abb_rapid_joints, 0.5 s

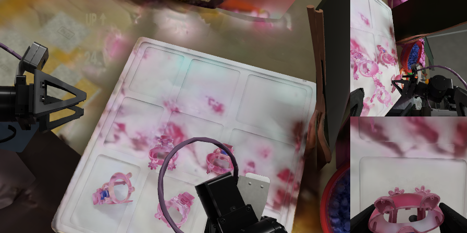R joints 50 99 61 -36 16 38, 265 -85 76, 38 3 -92, 17 -98 4, 59. L joints 12 62 34 -6 66 -45, 286 235 239, 53 -82 -23, -8 -32 95, 90. Camera 73 -49 814, 41 20 -89, 44 -90 0
T_ROB_R: MoveAbsJ [50.2,99.3,61.1,-35.6,16.1,37.7], vmax, fine, tool0;
T_ROB_R: g_MoveTo 58.9;
T_ROB_L: MoveAbsJ [12.3,62.0,34.0,-5.6,65.9,-45.1], vmax, fine, tool0;
T_ROB_L: g_MoveTo 89.6;

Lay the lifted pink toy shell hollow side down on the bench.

T_ROB_R: MoveAbsJ [42.7,90.1,67.0,-30.0,-10.1,35.9], vmax, fine, tool0;
T_ROB_R: g_MoveTo 46.1;
T_ROB_L: MoveAbsJ [10.2,62.8,24.7,21.0,70.6,-58.9], vmax, fine, tool0;
